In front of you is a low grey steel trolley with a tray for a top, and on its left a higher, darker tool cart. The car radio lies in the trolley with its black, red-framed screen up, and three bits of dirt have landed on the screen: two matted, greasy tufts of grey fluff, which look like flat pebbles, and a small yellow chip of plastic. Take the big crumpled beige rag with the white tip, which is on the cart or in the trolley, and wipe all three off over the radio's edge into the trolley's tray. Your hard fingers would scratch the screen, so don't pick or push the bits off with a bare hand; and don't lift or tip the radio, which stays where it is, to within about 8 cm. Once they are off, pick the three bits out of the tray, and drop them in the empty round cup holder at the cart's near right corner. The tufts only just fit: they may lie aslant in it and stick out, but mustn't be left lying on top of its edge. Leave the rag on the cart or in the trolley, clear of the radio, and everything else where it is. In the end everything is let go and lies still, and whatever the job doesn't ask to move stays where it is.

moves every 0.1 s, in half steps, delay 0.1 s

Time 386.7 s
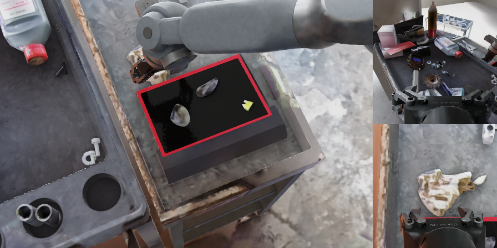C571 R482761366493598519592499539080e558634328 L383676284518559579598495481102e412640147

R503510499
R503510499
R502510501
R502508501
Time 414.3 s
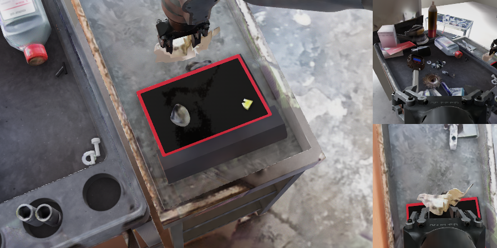C571 R495729366498600509595499531043e575619328 L383676284518559579598495481102e412640147

hold
hold
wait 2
R509498494
R521496488501502498490
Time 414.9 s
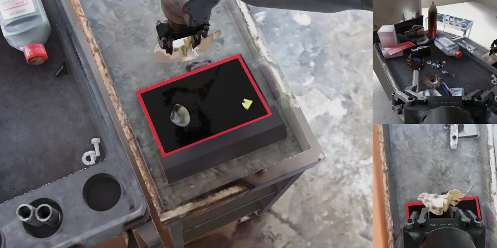C571 R495730365498600509595499531043e576618328 L383676284518559579598495481102e412640147

R526492484
R524494483498502499490
R525494481e532504493
R526494484498504499490e533506494
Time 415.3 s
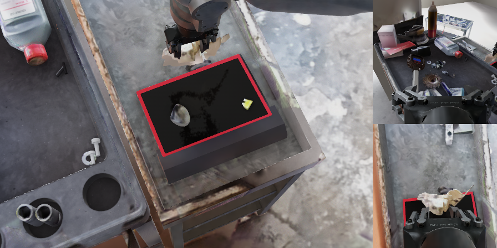C571 R500728362499600509596498530043e580618327 L383676284518559579598495481102e412640147

R521494480
R513496485
R515496486499502502490
R520496485
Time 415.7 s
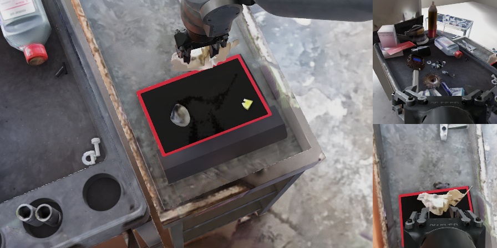C571 R504728359499600509596498528043e585618326 L383676284518559579598495481102e412640147

R525498481498502499490
R525498481
R525498481497502501490
R527498482497504501490
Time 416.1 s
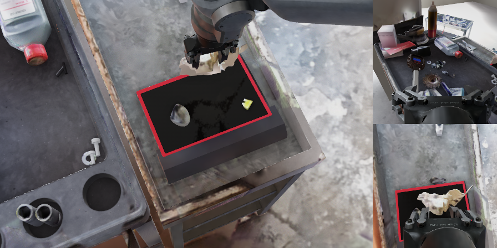C571 R508727356500600508596498527043e589617324 L383676284518559579598495481102e412640147

R527500482
R523498482e527508489
R524500480498502499490e527508489
R522502479
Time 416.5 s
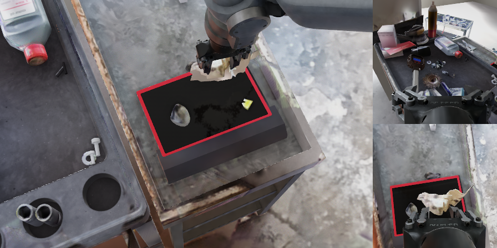C571 R514727352500600507597498525043e595618322 L383676284518559579598495481102e412640147

R522502479497504501490
R524502480
R524502480
R525502481498502499490
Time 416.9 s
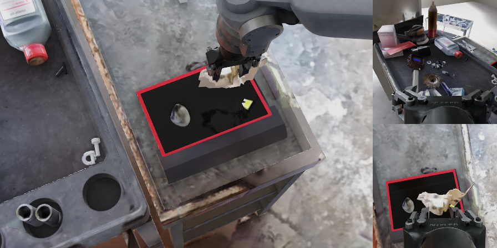C571 R518727348500600506597499523043e600618320 L383676284518559579598495481102e412640147

R525502481
R523500482498502499490
R522504479498504499490
R520508478
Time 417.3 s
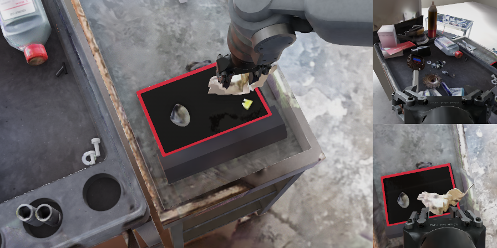C571 R523727345500600505598499521043e604618318 L383676284518559579598495481102e412640147

R522510476
R520510475497502501490
R520510475
R520512475498504499490
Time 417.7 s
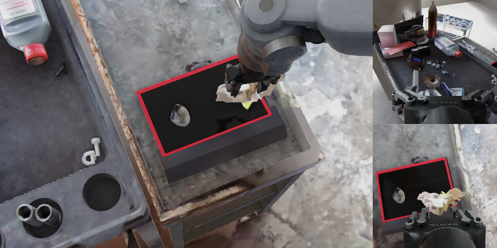C571 R527729341500600504598499519043e608618316 L383676284518559579598495481102e412640147

R516510477
R514512476
R514512476
R515514471
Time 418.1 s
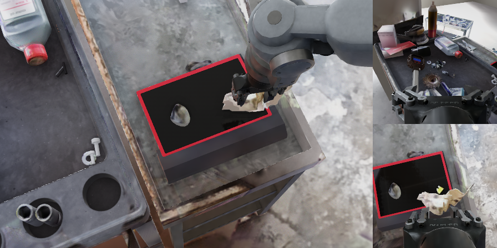C571 R530731337501600504598498518043e611619314 L383676284518559579598495481102e412640147

R515514471
R515514471
R512512472
R511512471
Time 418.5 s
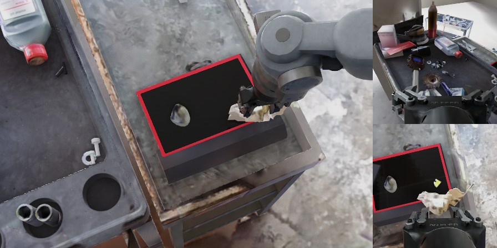C571 R532733332501600504598498518043e613620312 L383676284518559579598495481102e412640147

R512512469
R512512469
R511512471e505492496
R508512474e501492498
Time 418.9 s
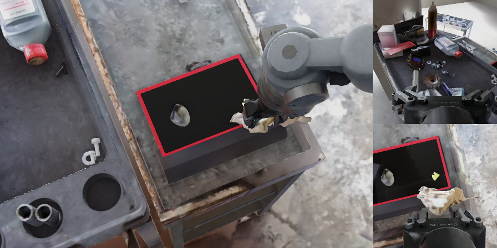C571 R534735327501600504598498518043e615621311 L383676284518559579598495481102e412640147

R508512479
R506512480
R506512480
R507510483
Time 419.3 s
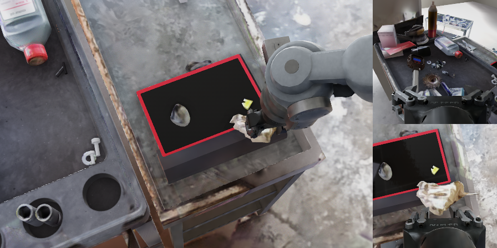C571 R536737323501600504598498518043e616620310 L383676284518559579598495481102e412640147

R506510485
R506508485e497490501
R505508486e496488502
R504506491
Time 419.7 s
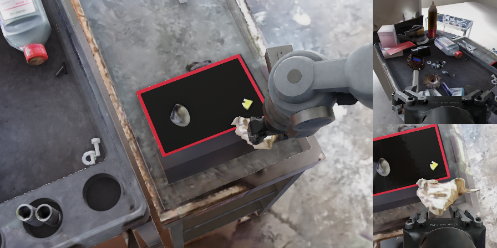C571 R537739321501600504598498518043e616620310 L383676284518559579598495481102e412640147

R503508492
R501508491
R502508490
R502508490
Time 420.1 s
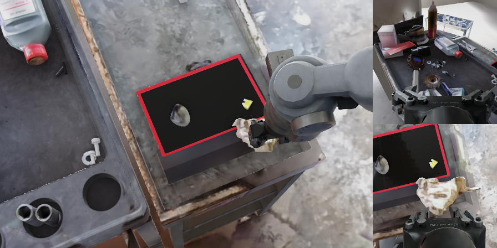C571 R537740320501600504598498518043e616620310 L383676284518559579598495481102e412640147

R502508490
R505508489e495492504
R505508489e495490504
R504508491
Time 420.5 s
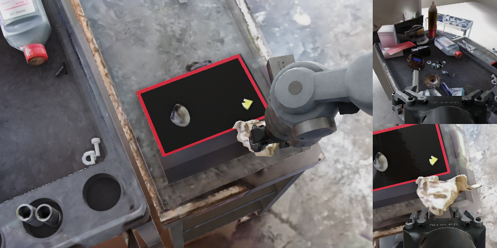C571 R538741318501600504598498518043e616620310 L383676284518559579598495481102e412640147

R501508491
R501506491
R502504494
hold
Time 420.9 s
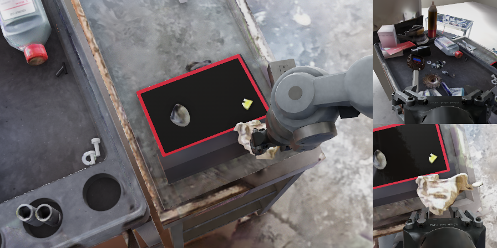C571 R538742317501600504598498518043e615620311 L383676284518559579598495481102e412640147

hold
hold
R501502506497508501490
R501502513497516501490
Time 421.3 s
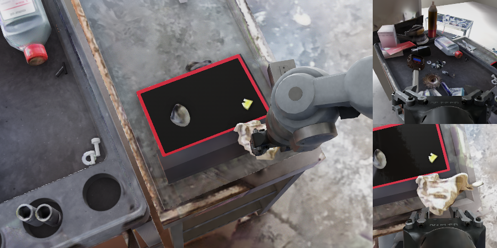C571 R538742316501600503599498516043e615620311 L383676284518559579598495481102e412640147

R500504524502518501490
R497504525504514501490
R497506522503510499490
R494504520
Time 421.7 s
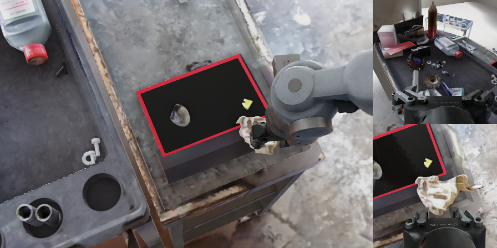C571 R537743321501600504600499506043e615621311 L383676284518559579598495481102e412640147

R494504520
R493502517
R493504514
R493502514
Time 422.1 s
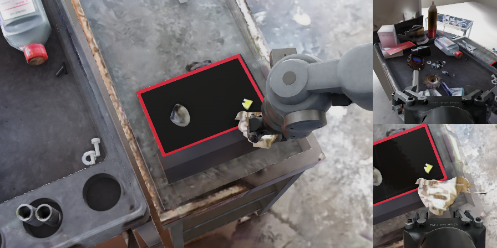C571 R536744324501600505600498506043e613621312 L383676284518559579598495481102e412640147

R494502513
R496502509
R495502507
R494500508
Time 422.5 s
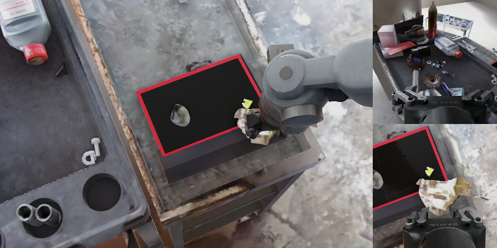C571 R536744325501600505600498506043e612621313 L383676284518559579598495481102e412640147

R493500510
R495502511
R495502511
R495500511
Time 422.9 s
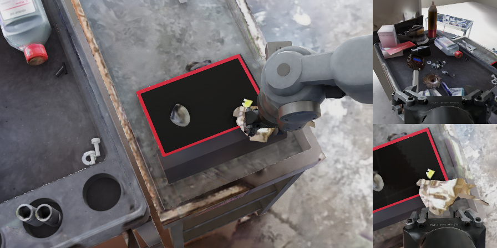C571 R535745327501600505600498506043e611622314 L383676284518559579598495481102e412640147

R492500511
R492502511
R493502510
R496500509
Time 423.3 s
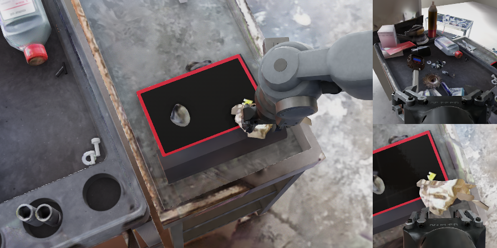C571 R534745329502600505600498506043e610622314 L383676284518559579598495481102e412640147

R495500507
R496500502
R497500501
hold
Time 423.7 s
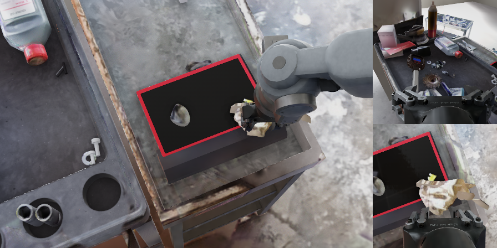C571 R534745329501600505600498506043e610622315 L383676284518559579598495481102e412640147

hold
R495502511500496500490
R491504520502492501490
R492504526502492501490
R493504524500492500490
R493504524501492498490
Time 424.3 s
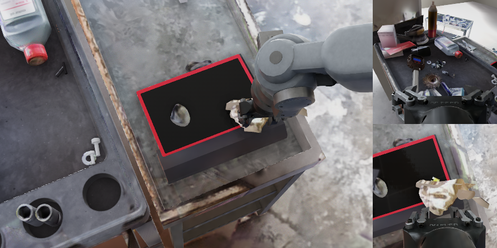C571 R532746333501600504599499511043e608622316 L383676284518559579598495481102e412640147

R494504520501494498490
R493504517
R493504517502496501490
R494502515
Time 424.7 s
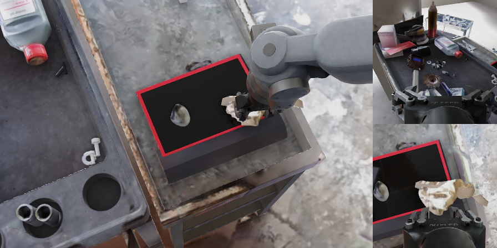C571 R531747336501600505599499515043e606622317 L383676284518559579598495481102e412640147

R497502515500496500490
R495502514e485492507
R495502514e487492508
R499502512501498498490
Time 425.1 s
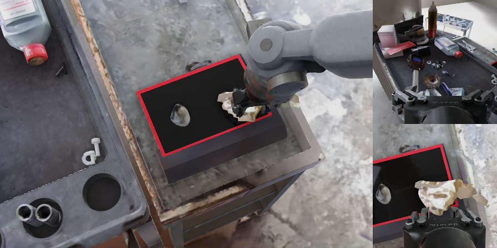C571 R530747338500600505599499517043e604622318 L383676284518559579598495481102e412640147

R502502508
R500502507
R500502510
R499502512
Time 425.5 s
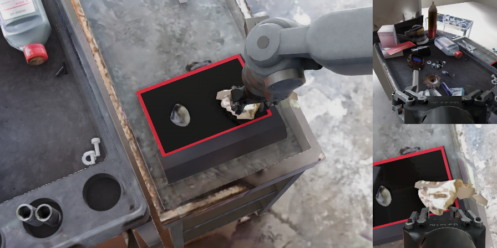C571 R529747340500600505598499517043e603621319 L383676284518559579598495481102e412640147

R498502510
R496502509
R496502509
R496502509
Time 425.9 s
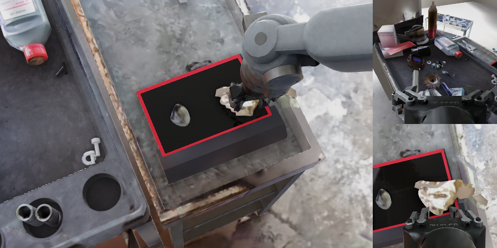C571 R529748342501600505598498518043e602621319 L383676284518559579598495481102e412640147

R495502511
R497500508
hold
hold
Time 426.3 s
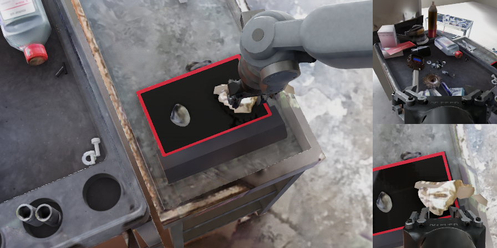C571 R528748343501600505598498518043e601622320 L383676284518559579598495481102e412640147

hold
hold
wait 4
R496502509
R492504519
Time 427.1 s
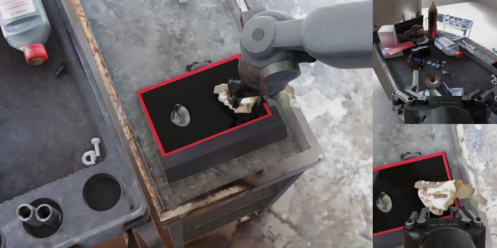C571 R528748344501600505598498518043e600622320 L383676284518559579598495481102e412640147

R488506521
R490506518
R491506516
R493504514
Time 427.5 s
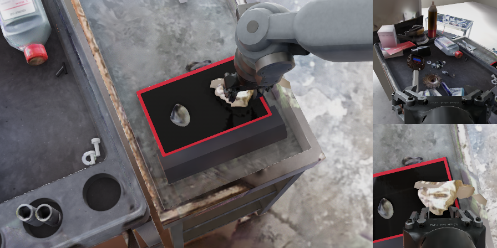C571 R526749348501600505598498518043e598622321 L383676284518559579598495481102e412640147

R493504514
R494504513
R495504511
R494504508
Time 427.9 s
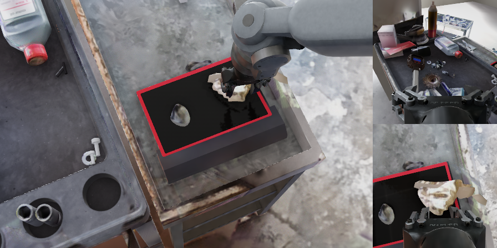C571 R525749350501600505598498517043e596623322 L383676284518559579598495481102e412640147

R493502507
R494502505
R495502507
R495504507
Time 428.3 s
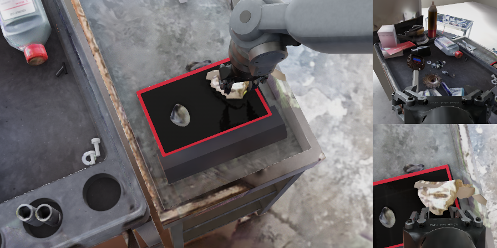C571 R524750352501600505598498517043e595623323 L383676284518559579598495481102e412640147

R494504508e487494505
R494504508e487494505
R498502510
R499502509
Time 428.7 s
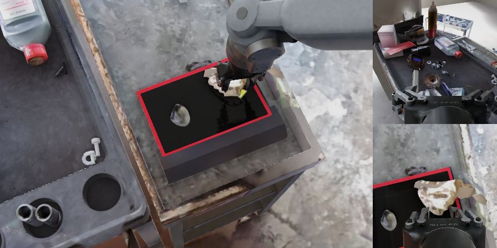C571 R523750353500600505598499517043e593623323 L383676284518559579598495481102e412640147

R497502508
R497504508
R497504505
hold
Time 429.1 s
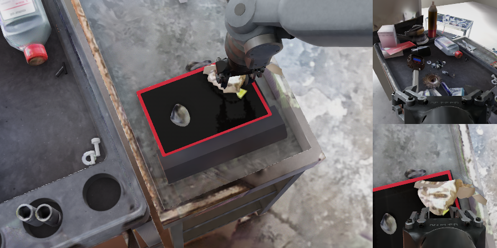C571 R523750355501600505598498517043e592623324 L383676284518559579598495481102e412640147

hold
hold
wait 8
R495490504
R489482509
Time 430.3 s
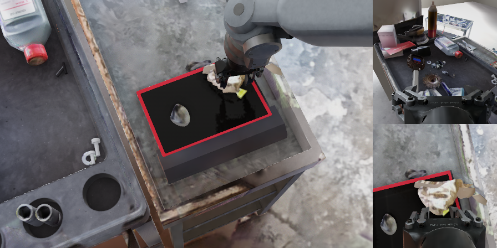C571 R522750355501600505598499517043e591623324 L383676284518559579598495481102e412640147

R486474512500498500490
R486472512500494500490
R486472510503494499490
R486472510503494499490
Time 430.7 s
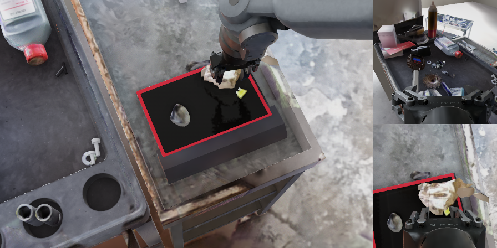C571 R520746357500600505598499520043e590621324 L383676284518559579598495481102e412640147

R487476505
R487474505500492500490
R488474504502490501490
R487472505504490501490
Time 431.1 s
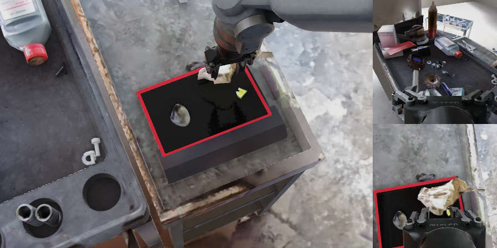C571 R516741358500600505597499525043e589618325 L383676284518559579598495481102e412640147

R486472500503488499490
R484470501503488499490
R488476504502490501490
R492478502502488501490
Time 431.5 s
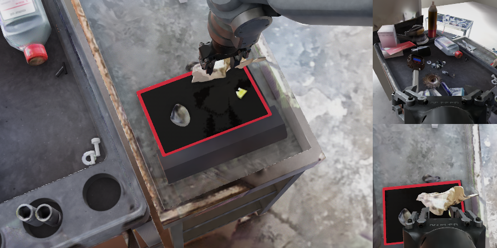C571 R514736358499600506595499532043e588615325 L383676284518559579598495481102e412640147

R493474500501484498490
R493468500501482498490
R490468500502482501490
R493478500502488501490
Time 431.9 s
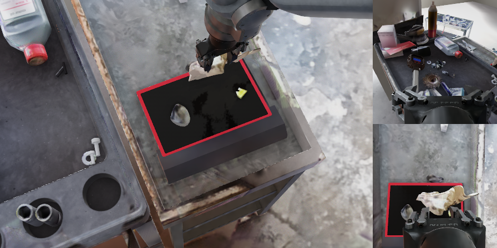C571 R512731357499600506591499542043e588612324 L383676284518559579598495481102e412640147

R498478499500478500490e492464497
R502474497500466500490e449396493
R512476501504462498490
R527482504505462493490
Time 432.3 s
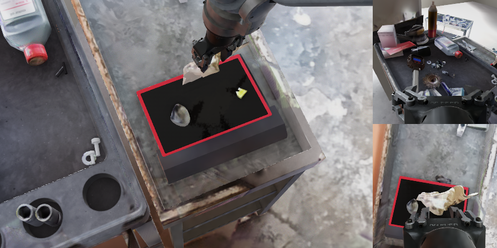C571 R510727356495600505581501558043e583601324 L383676284518559579598495481102e412640147

R530492499501462496490e442420482
R532494503502462497475
R537498503502462497494
R531500497501464498500e488472489
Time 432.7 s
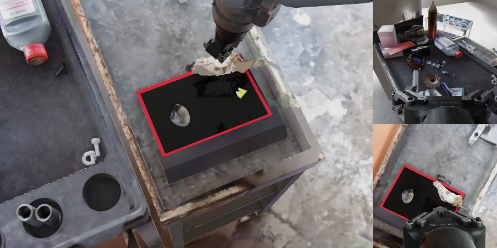C571 R515725356495600505559499581000e574587321 L383676284518559579598495481102e412640147

R500500500500500500500
R500500500500500500500
R502500501502490501500
R506500502
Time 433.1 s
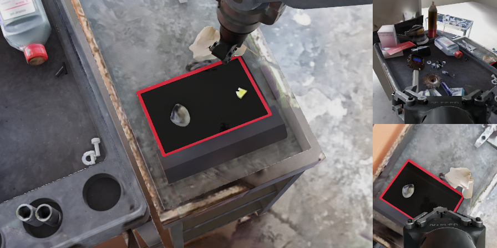C571 R515725356494600505554499584000e572584320 L383676284518559579598495481102e412640147

R504502501
R504500501
R504500501
R504500501
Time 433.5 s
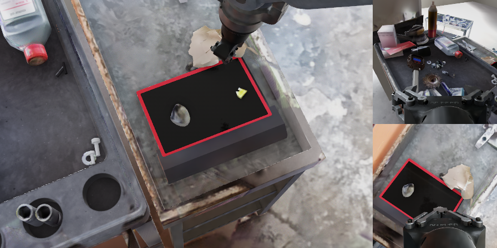C571 R515725356494600505553499585000e573584320 L383676284518559579598495481102e412640147

hold
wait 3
R499508509502504501514
R496516519503508502509
R494520523504510505508e473502503
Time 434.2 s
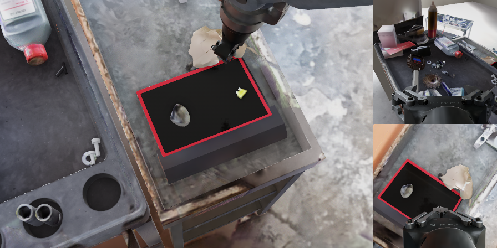C571 R515726358493600506555499583009e572585320 L383676284518559579598495481102e412640147

R496516519504508505500e468494500
R499514519504506501509
R497516522505508503509
R494518523504510505507
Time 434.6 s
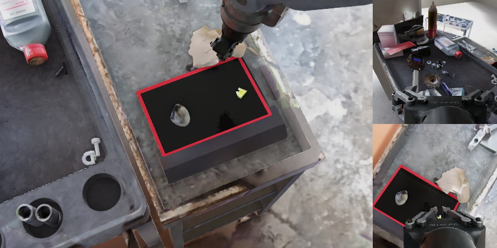C571 R514729362490599510560497580016e569586321 L383676284518559579598495481102e412640147

R497516518502510504500
R495516521505508503510
R494518523505508503510
R494520523504510505507
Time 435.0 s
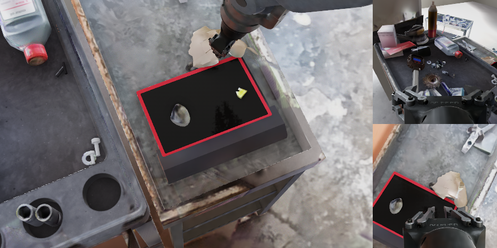C571 R514733366489598514565497576025e569589322 L383676284518559579598495481102e412640147

R494514520504508505500
R492514519504508505510
R491516520504510505510
R491520523504510505507
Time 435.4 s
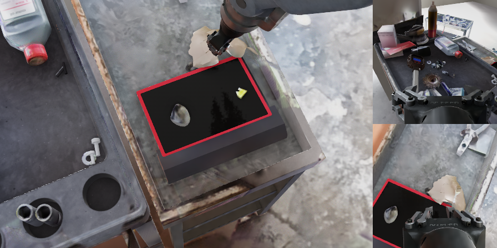C571 R513736370487598518569497572035e569592324 L383676284518559579598495481102e412640147

R494516520504508505500
R494514520504508505510
R492516521504508505510
R491518523504510505507
